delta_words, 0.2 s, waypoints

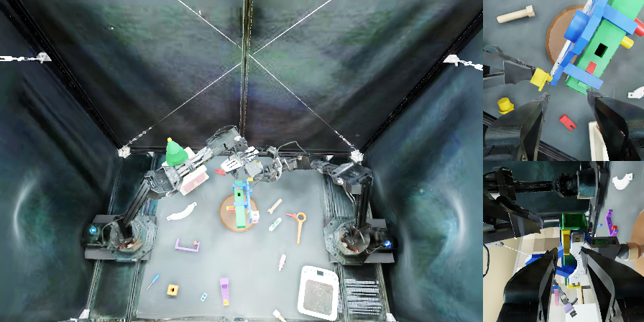R 80 1076 444, -94 -2 -33, -1 100 -5, 22. L 23 1032 436, 14 94 -31, -81 -7 -58, 39. Camera 1256, 2 90 44, 100 -2 0

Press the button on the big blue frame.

R left 9 up 3 tipaway 1 close 1 L right 0 open 1
